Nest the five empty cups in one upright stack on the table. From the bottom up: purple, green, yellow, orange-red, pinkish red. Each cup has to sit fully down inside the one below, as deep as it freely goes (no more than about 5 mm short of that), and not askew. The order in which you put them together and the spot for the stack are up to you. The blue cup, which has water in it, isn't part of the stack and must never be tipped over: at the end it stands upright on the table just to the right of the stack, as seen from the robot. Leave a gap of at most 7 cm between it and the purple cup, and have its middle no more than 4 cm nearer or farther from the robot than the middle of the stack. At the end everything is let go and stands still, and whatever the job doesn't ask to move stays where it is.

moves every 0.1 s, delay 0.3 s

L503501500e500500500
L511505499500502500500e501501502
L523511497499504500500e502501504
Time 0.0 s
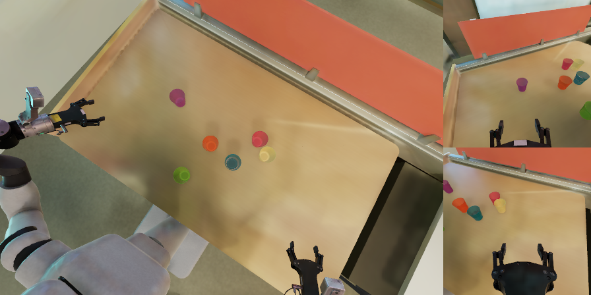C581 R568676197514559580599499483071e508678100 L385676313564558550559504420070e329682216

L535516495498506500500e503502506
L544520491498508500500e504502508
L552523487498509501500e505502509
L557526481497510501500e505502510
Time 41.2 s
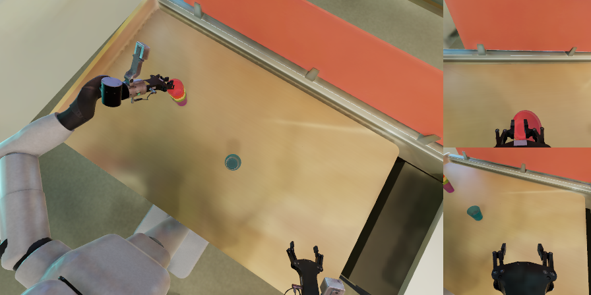C581 R568676197514559580599499483071e508678100 L445696353552567554579488440021e349649269

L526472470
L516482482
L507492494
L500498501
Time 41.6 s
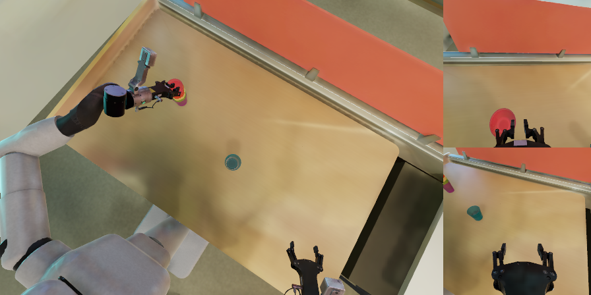C581 R568676197514559580599499483071e508678100 L454687341551567554579488440021e350648269

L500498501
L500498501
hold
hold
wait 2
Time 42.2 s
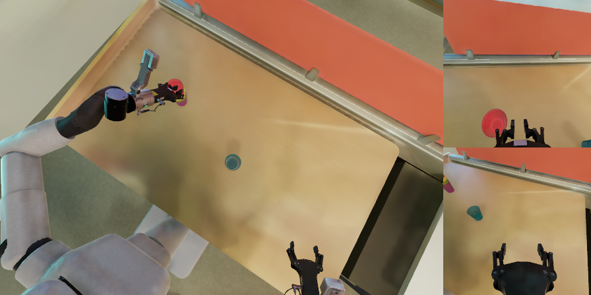C581 R568676197514559580599499483071e508678100 L457683338553566553578488439021e351648270

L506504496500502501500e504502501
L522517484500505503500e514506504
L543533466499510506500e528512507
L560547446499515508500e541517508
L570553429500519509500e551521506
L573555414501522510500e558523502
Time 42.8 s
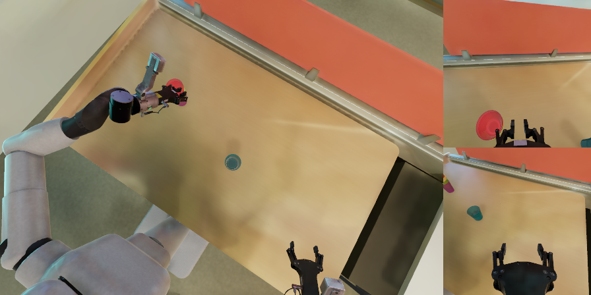C581 R568676197514559580599499483071e508678100 L463686334553567551575490435021e356650271

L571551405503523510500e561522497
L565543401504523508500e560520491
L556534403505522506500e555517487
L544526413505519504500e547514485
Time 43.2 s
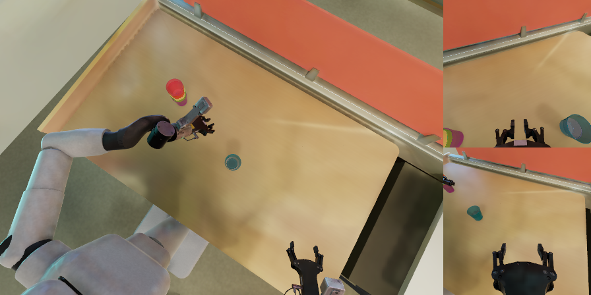C581 R568676197514559580599499483071e508678100 L491706306556574538556501417021e376657273

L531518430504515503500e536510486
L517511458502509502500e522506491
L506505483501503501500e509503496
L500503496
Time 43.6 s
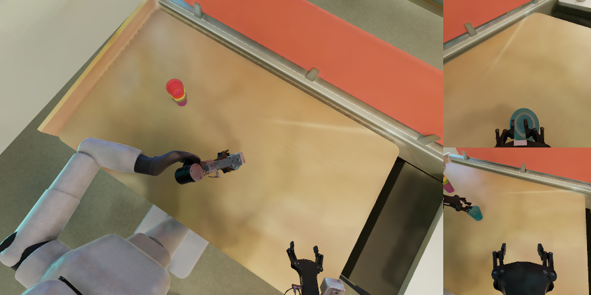C581 R568676197514559580599499483071e508678100 L513718270560575527529511405021e396663270

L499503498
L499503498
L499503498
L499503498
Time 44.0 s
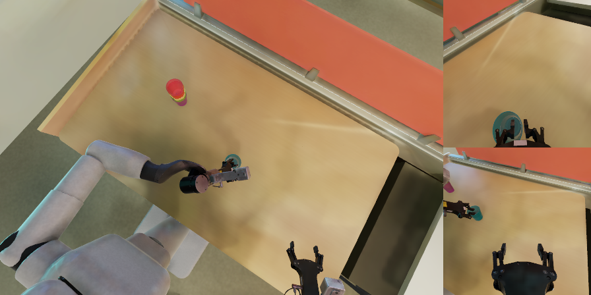C581 R568676197514559580599499483071e508678100 L516719264560576526525513404021e401665268

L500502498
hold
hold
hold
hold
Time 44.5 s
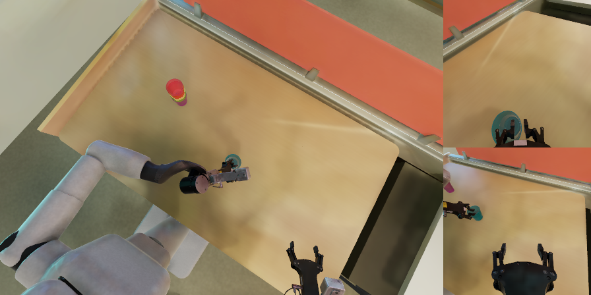C581 R568676197514559580599499483071e508678100 L516720263560576526525513404021e401665267

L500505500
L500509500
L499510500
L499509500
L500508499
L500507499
